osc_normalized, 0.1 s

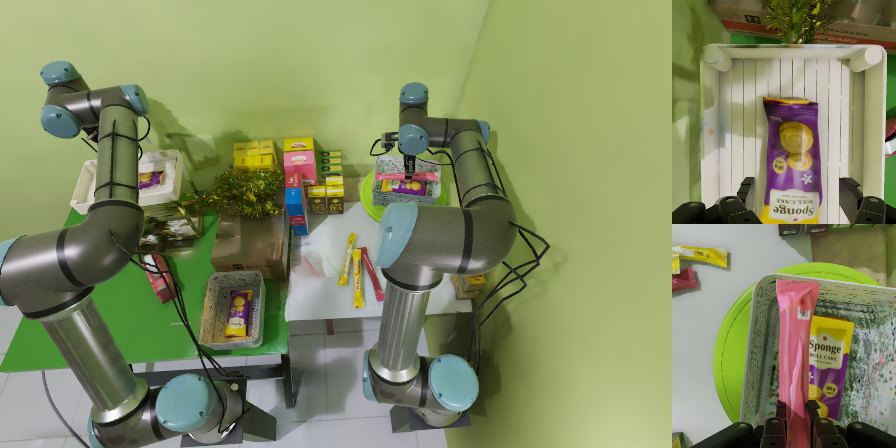R 646 -318 216, -2 -10 -100, 99 -12 0, 18. L 675 578 315, 0 0 -100, -100 -9 0, 70. Camera -135 -48 1098, 56 -1 -83, -6 -100 -2

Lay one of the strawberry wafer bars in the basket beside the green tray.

[0.004, -0.004, 0.000, 0.000, -0.003, -0.016, 0.60, 0.000, 0.000, 0.000, 0.000, 0.000, 0.000, -0.60]
